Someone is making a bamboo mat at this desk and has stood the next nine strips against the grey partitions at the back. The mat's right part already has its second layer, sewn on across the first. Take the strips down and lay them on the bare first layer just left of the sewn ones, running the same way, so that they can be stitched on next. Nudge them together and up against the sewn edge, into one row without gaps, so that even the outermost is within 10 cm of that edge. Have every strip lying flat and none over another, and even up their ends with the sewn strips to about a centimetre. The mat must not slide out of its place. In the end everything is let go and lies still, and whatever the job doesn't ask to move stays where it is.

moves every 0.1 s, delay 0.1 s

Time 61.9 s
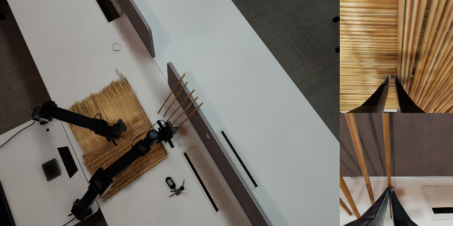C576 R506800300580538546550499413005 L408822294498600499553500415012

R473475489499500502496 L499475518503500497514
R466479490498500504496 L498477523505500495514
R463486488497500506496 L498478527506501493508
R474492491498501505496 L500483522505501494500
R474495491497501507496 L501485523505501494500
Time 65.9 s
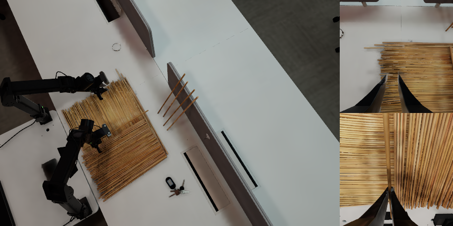C576 R393810284505600503554500416005 L402799362551582527549498413025

R487509493496501503496 L500491513504500497500
R490507495497501503496 L499492512504499497500
R491507495497500503496 L499492511503499497500
R492507494497500502496 L499492511503499497500
R491507495497500502496 L499491511503499497500
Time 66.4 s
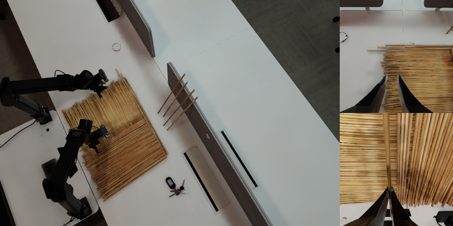C576 R389813283501600501554500416005 L402799365553580528549498413025

R492507495497501502496 L499491510503499497500
R494506495497501502496 L499492509503499498500
R496504495 L499492507503499498500
R498502495 L499492506503499498500
R498502495 L499493506503499498500
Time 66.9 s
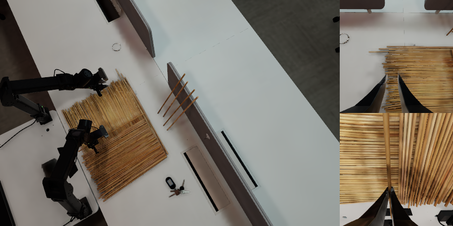C576 R388814283499600500553500415005 L402798366554579528549498413025

R498502495 L499493506503499498500
R498502495 L499492506502499499500
R499501496 L500494505
R499501497 L499497503
L499499502
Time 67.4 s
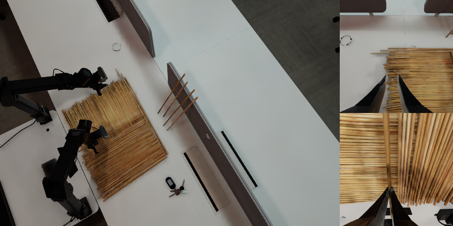C576 R387815282499600498553499415005 L402797367555578530549499413025

hold
hold
hold
hold
R498507498
R495514497
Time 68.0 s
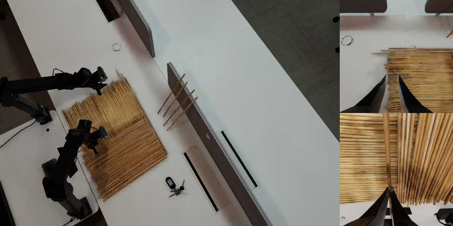C576 R387816281499600497553498415005 L402797368555578530549499413025

R494516498
R495515500
R498511501
R499509502
R500505503
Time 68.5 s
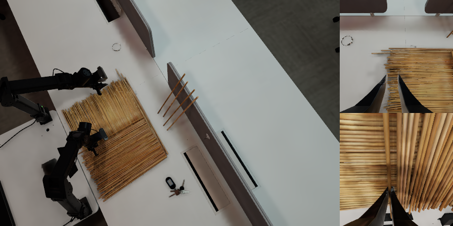C576 R385822279499600497553498415005 L402797368555578530549499413025

R500504502
R500502501
hold
R501500502501500499514
R501500502501500499508
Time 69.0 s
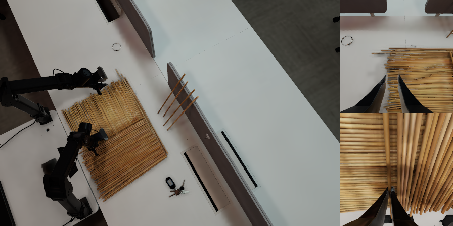C576 R385823279499600497553498415007 L402797368555578530549499413025

R501500502501500499505
hold
hold
hold
R500494500
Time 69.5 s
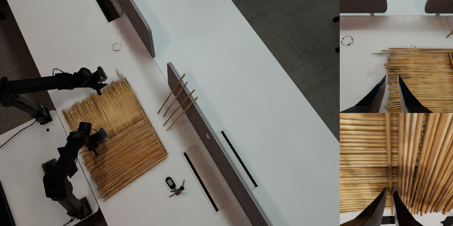C576 R385823280500600498553498415014 L402797368555578530549499413025

R500489500
R506481497 L507499493501500498500
R512475495501500498500 L515498486502501496500
R523476491502500496513 L523497480502501494500
R531479488504500493513 L526498478502500494500
